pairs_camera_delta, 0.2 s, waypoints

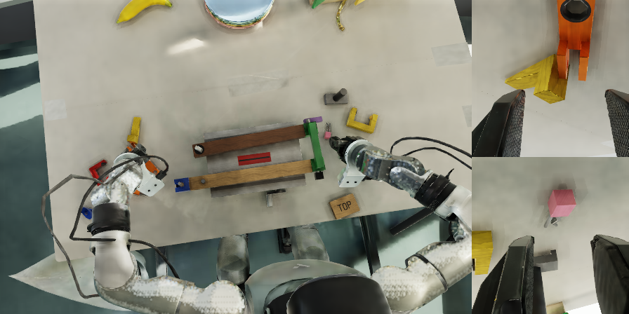R 255 -44 796, -19 -34 92, -98 -2 -21, 28. L -251 -6 786, -20 -33 92, -77 64 6, 40. Camera 833, 0 -16 -99

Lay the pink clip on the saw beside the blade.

R: position x=+0 y=+0 z=+0 rotation rx=-0.1 ry=+0.1 rz=+0.0 grip=+1 | L: position x=-5 y=+4 z=+3 rotation rx=-0.6 ry=-1.1 rz=-0.1 grip=+1
